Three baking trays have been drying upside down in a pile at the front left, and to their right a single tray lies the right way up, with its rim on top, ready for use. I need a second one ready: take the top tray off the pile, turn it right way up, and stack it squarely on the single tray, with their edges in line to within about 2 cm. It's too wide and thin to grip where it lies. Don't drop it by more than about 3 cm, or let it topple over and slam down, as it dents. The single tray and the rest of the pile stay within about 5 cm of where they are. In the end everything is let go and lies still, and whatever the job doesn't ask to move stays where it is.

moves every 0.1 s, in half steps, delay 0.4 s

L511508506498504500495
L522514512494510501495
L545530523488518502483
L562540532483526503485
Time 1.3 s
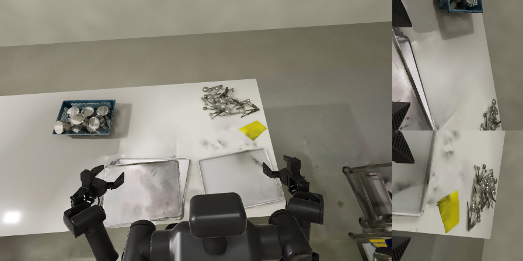C562 R595772346475560576595500531108e594757221 L397771337526558577594502466108e421757221

L584554544479534505470
L593562549476538508477
L599566550476540510467
L597566550476540512476
L580560543480532511473
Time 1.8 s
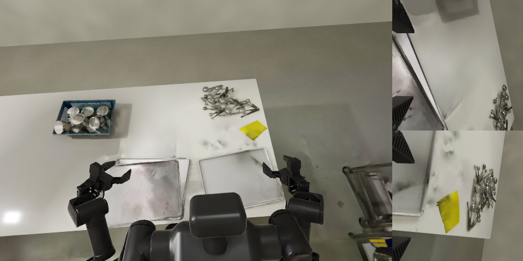C562 R595772346475560576595500531108e594757221 L409779343537567564587499450088e414754228

L565554535486526510483
L541546525491516507487
L524538516495510505493
L509528509
L503522507
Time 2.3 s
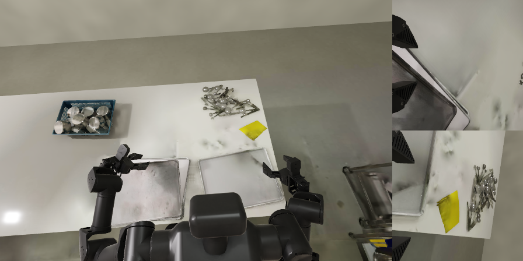C562 R595772346475560576595500531108e594757221 L431795354546580538568496427047e404749246

L499516504
L500512502
L498508500
L498508498
L498508498
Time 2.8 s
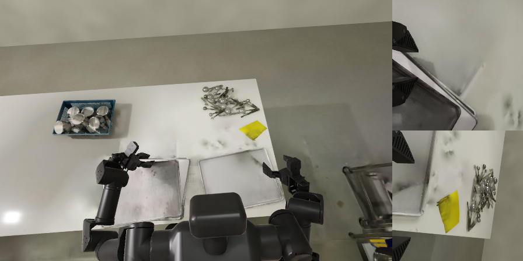C562 R595772346475560576595500531108e594757221 L434801357546582535565496424041e404749252

L498508498
L498508498
L498508498
L498508498
L498508498
L498508498
L498508498
L498508498
L498508498
L498508498
L499506494
L500506490
L500504474498500500500
L502504460
L503502444498504500500
L504502434498506500500
L506504426498506500500
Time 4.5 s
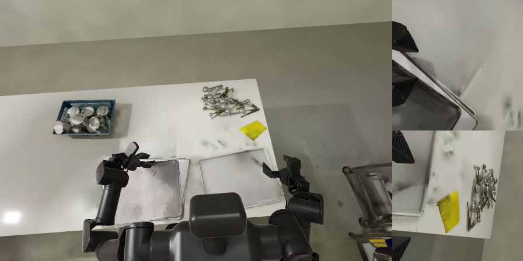C562 R595772346475560576595500531108e594757221 L434801355546582535565496424041e404749249

L506502426498506500500
L505502432
L505502440498504500500
L505502456
L503502470
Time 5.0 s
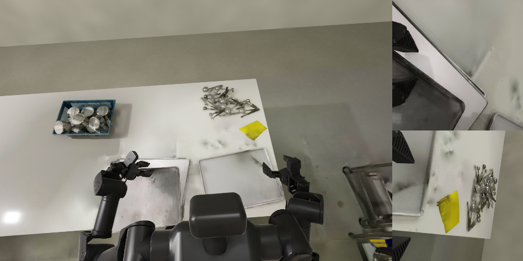C562 R595772346475560576595500531108e594757221 L435801340547582533562496422041e403748237

L502502486
L501502494
L501502496
L501502496
hold
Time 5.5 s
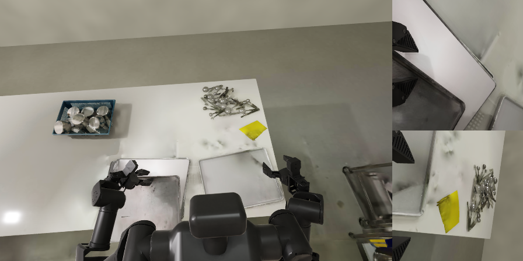C562 R595772346475560576595500531108e594757221 L435801331548582532561495421041e404747228

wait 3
L500492498500502500505
L500480500500502500505
L501464496501494496513
L504452490501486492510
L508452465501470484513
L508456447499456478509
L510470425501442470506
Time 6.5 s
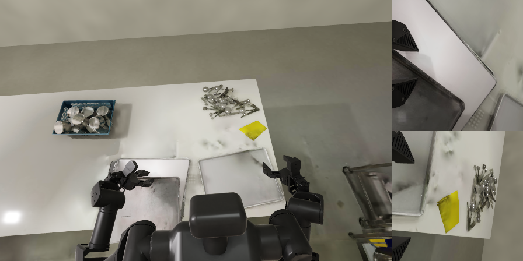C562 R595772346475560576595500531108e594757221 L435798330548582532562494421047e407748224

L511478415501434466500
L511484405502430462500
L509482404504432462500
L505486404506434460500e586338339
L496492394504434462500e515260340
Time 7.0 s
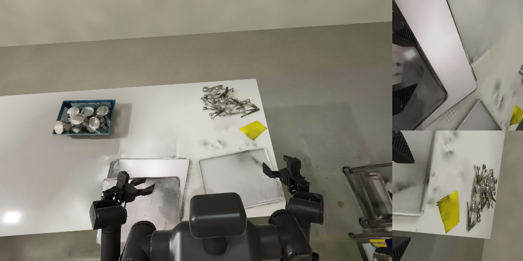C562 R595772346475560576595500531108e594757221 L438791315548571552585476453060e425748205

L497498380505426454500e498234372
L499506364504424450500e507260420
L504506361508424447500e516318460
L508506362510428447500e521374483
L518512371516436450500e521436495
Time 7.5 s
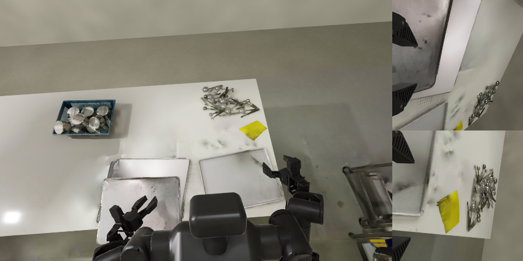C562 R595772346475560576595500531108e594757221 L442785296535550579585448495060e451725176

L523512390520446452500
L529522407524454451500
L526530415528456452500e510546504
L528550436531464454500e499578508
L530566452531474458500
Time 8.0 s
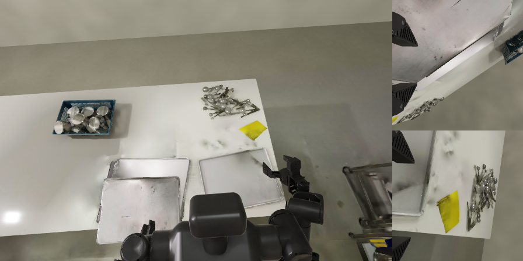C562 R595772346475560576595500531108e594757221 L444784267500527596548416524060e455698168

L520568475527484468500
L510564485522488477500
L502548498514492486500e474574522
L501536506509496493500e464556521
L504516511506502499500
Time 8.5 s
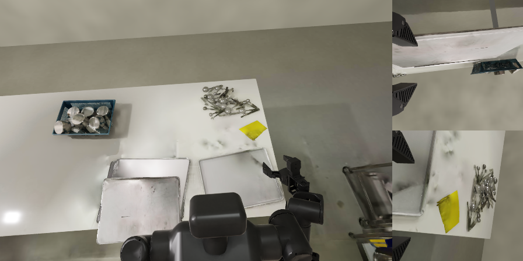C562 R595772346475560576595500531108e594757221 L449795250478506597506400507060e457711170

L501506506
L497502504
L497500504
L497500504
L495500503
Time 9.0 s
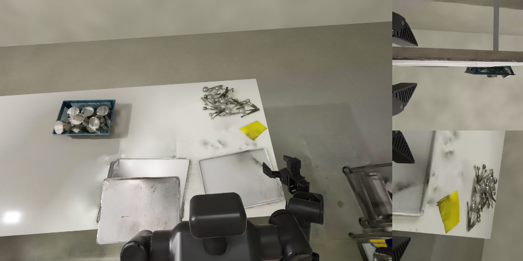C562 R595772346475560576595500531108e594757221 L450802250475500597500400500060e455723174

L495500503
L495500503
L495500503
L495500503
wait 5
L499500508
L496500514
L494500527e469510505
L490500537e458514508
L494498550500502498489
L492498553500502498489
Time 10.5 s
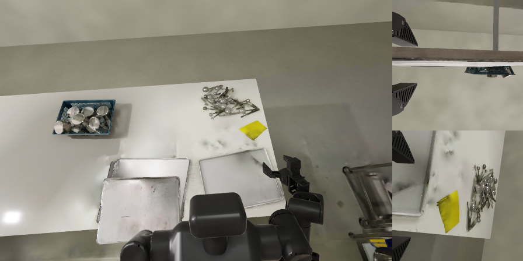C562 R595772346475560576595500531108e594757221 L449803252474500597500400500060e454724175

L491496547502500500479
L492496539502500500484e465518515
L496498526500500500483e459516514
L503498521500502498490
L505500509500502498464
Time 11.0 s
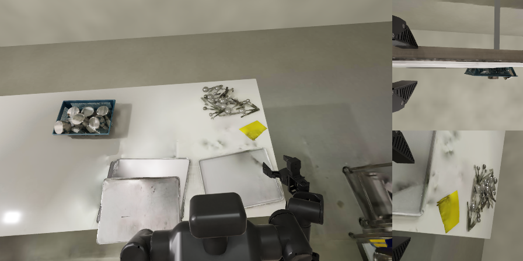C562 R595772346475560576595500531108e594757221 L446803263474500597500400500048e447727176

L504500503500500500467
L504500499500500500477
L504500499500500500495
hold
hold
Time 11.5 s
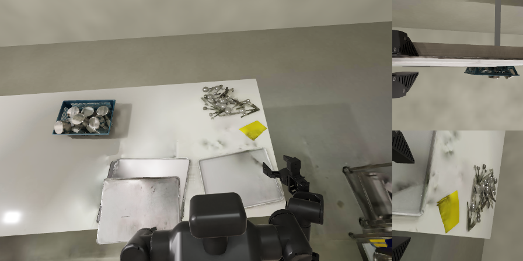C562 R595772346475560576595500531108e594757221 L444803267474500597500400500005e443730178

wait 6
L500492502
L499484504502500502498
L499476508
L498472510504502503498e473496504
L498472510e469498505
L502476511504502503498
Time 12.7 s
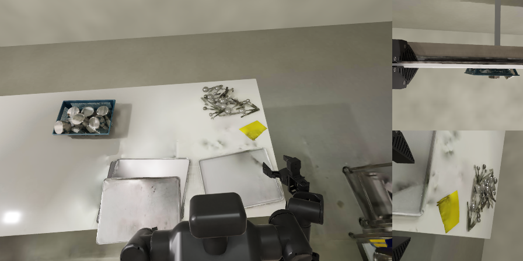C562 R595772346475560576595500531108e594757221 L445802267474500597501400500003e442729178

L503486507
L500494502
hold
hold
hold
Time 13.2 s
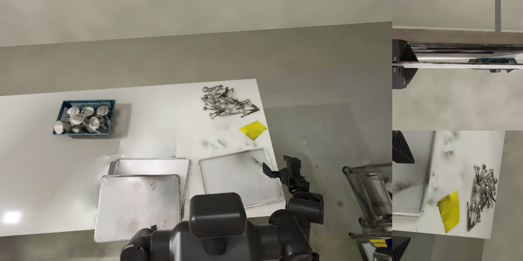C562 R595772346475560576595500531108e594757221 L445797268475498597503400498003e439728178

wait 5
L501490504
L501480508502502502498
L501460518505502509498
L502448527504504515498
Re519490493 L507432546504506527498
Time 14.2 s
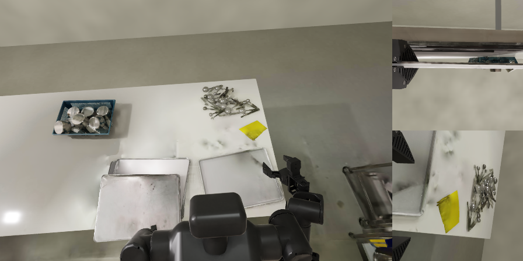C562 R595772346475560576595500531108e594757221 L445796269475498597503400498003e439727178

Re524488492 L511426556502508539498
R500500498503496494500 L517424574504510553498
R490500498505494493500 L519428586504510563498
R477502494510488487495 L522428593507508570498
R464498494517482482495e526454439 L520432592509508572498
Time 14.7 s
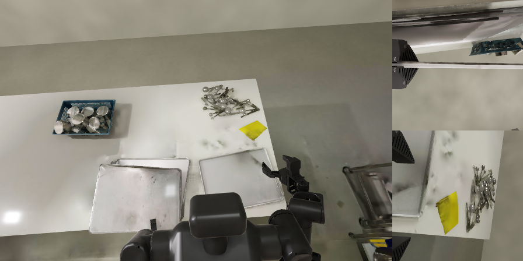C562 R595772347475559577595500531108e595755219 L446782278482491598523403495003e437727178

R451502488520476477489e537438431 L518432594513506571498
R446506483523472471491 L514432593515504571498
R442506485525472472488 L512432593517500570498
R440508484525474472492 L511430595519498570498
R441504487525476472489e541454482 L516442590520494568498e494542538
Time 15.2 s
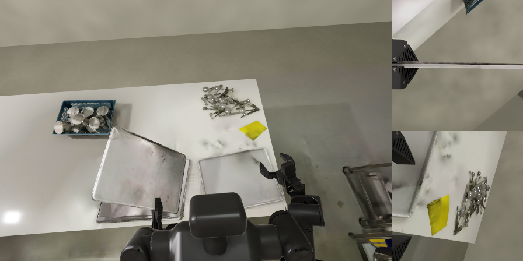C562 R589769347473551581589481541103e600748210 L454764301502480598575435486003e435734183

R439502486525478472492e544462493 L520452580518490568498e492540539
R439502486527478470489 L532476570511486569498
R439502488527478470492 L535488562508482568498
R441502489529480470488 L538500557506480566498e511522520
R441496491529482470491 L540502553504482565498e497520522
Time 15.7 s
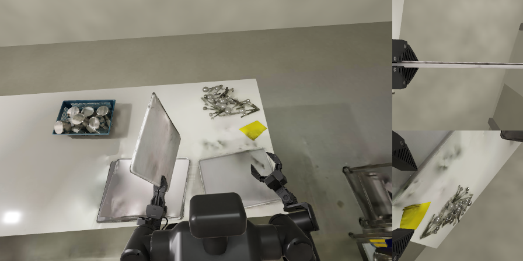C562 R575767345467538587569447549088e607737202 L461752323517474595598496481003e435743190

R441498491529484470488 L551504551504486567498
R440492493531484470492 L551502551504486565498
R440494493531486470489 L550500552504486563498e502530537
R440494495533488471492 L553502551504488565498e492534549
R440492495533488471489 L561498548504494567498
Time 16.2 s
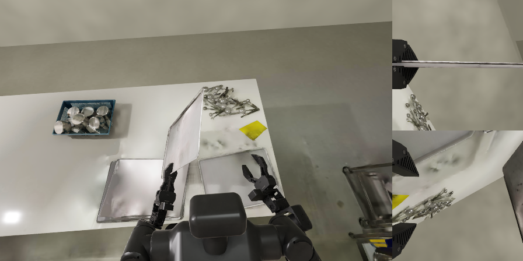C562 R560765343462523589542418539073e612735204 L473756337519485597580559494003e438750196

R442492493533490471492 L561502550502496565498
R448492494528492476490 L551500547501496555498
R456496497523494479494 L546502540503498547498e498534566
R470496499519496485494 L536500528503500531498e481524558
R480498499511498492500 L529496519503502521498
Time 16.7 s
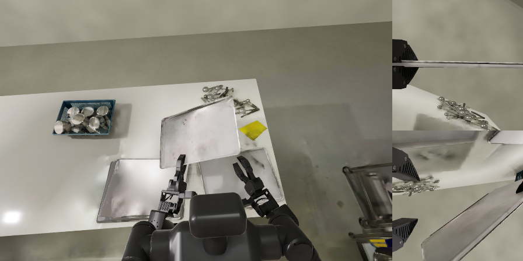C562 R546762342456507590512402514058e612738208 L486760350516496599527596499003e440757206

R492498501505500497500 L517496509502500511498
L507494505
L504492503e495502507
L504492503e493502507
L504492501
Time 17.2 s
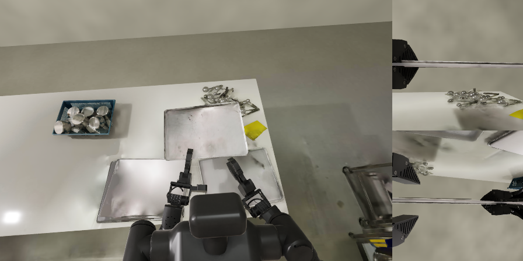C562 R539761341454501589500400501051e610742210 L493762356515501599499600499003e441763216

L504494501
L502494500
L502494500
L502494500
L502494500
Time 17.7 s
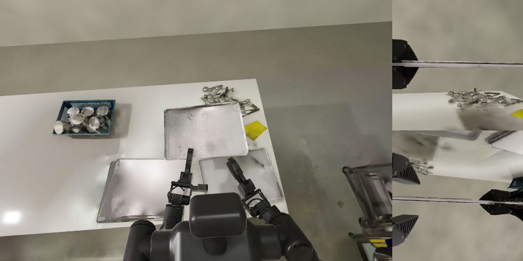C562 R539761341454501589500400501051e610742210 L493762356515501599499600499003e440763218

L502494500
L502494500
L502496500
L502496500
L502496502
L500496502
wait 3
R497500506500502500500
R492502513500504500500
R485500528500508500500
R480502539500512500500
R474498549502514502491
R471498554502512502491
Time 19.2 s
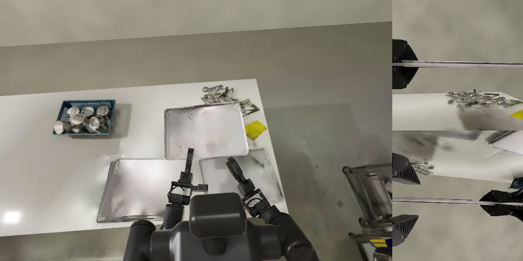C562 R538761342455501589500400501051e607744211 L493762356515500599500600500003e440763218

R476498549502508502482
R481498542500504500486e489528545
R489500529500502500485e508516538
R489498519502500500491
R495502507500500500469
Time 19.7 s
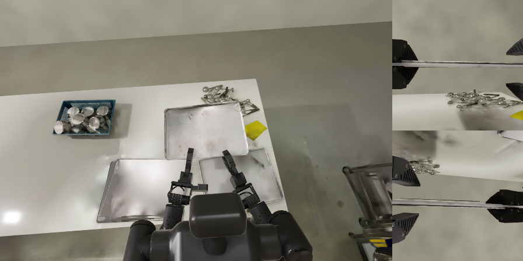C562 R533762354465500594500400500041e597753216 L493762356515500599500600500003e440763218

R498500502500500500472
R500500500500500500482
R500504500
R500506500
R500506500
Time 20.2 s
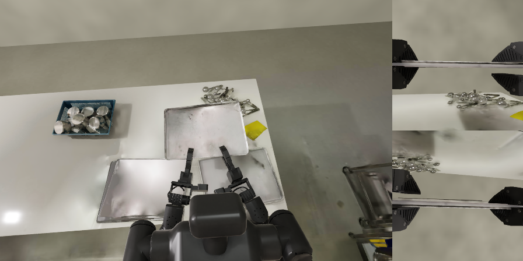C562 R531761358466500594500400500003e596756221 L493762356515500599500600500003e440763218

R500506500
R500506498
R502506498
R502504498
R500504498
R500504498
R502504498
R502504498
R500504498
R500504498
R502506498
R502506498
R500506498
R500506498
R502506498
R502506498 L502500500500500500533
R500506498 L502500500500500500533
R500504500 L500504500498500500527
L498512498496500501511
R500494500 L498514498
R500494500 L498516500
R500494500 L498516500
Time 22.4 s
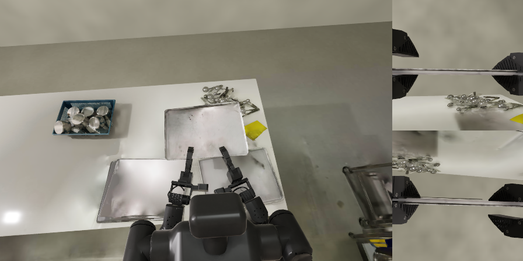C562 R531763358466501594500400501003e596756221 L493760356515498599501600501033e440763218

R500494500 L498516500
R500494500 L496516487
R500494500 L494516475
R500494500 L486516449498500502509
R500494500e517498509 L478514434496502501509e452462448
R515500496e531490507 L451514427492504501512e422444445
R524502492500498500498 L428510430492504501508
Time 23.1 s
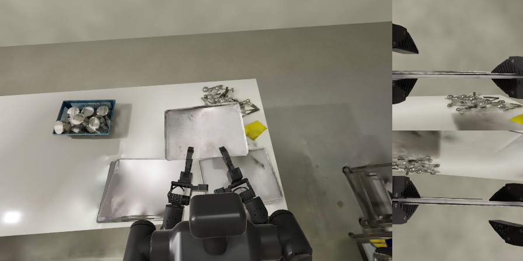C562 R531763358466501594500400501003e597756222 L493759354515499599500600501036e437761215

R553514484498496500498 L395506447491504505506
R579522476498494500498 L377504460489506504500
R600530467498494498498 L377496472491506507500
R608536458498494498498 L388498476491506509500
R600548441494494497498 L420502483493506507500
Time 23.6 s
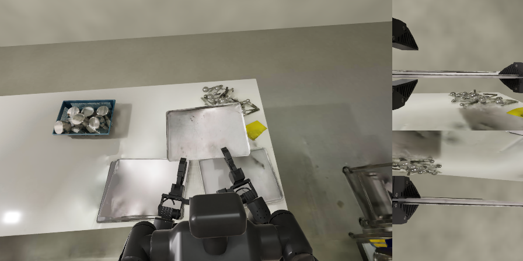C562 R536764356464501593501400501003e604751221 L479759338519502598502600498049e421746205

R588552427495494495498 L443506489493504507500
R569554408494494497498 L468510495495500503500
R561556398494496497498 L484510498
R550554403494496499498 L494512499
R544548412494496499498 L494512499
